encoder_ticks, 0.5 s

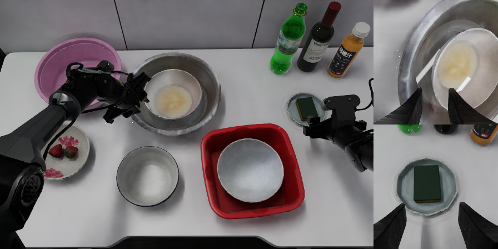R joints -6 102 -42 -33 -13 21, 412 -329 74, 71 5 -70, 10 -99 3, 58. L joints -17 109 -80 -16 42 -49, 430 144 119, 31 -28 -91, 61 -67 42, 28. Camera 2 1 846, 45 3 -89, 2 -100 -2
1985,3212,1574,1671,1899,2287,58,1857,3292,1139,1869,2521,1494,28

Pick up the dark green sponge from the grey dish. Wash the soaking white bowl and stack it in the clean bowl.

1982,3216,1565,1660,1892,2297,57,1848,3312,1121,1859,2537,1475,28
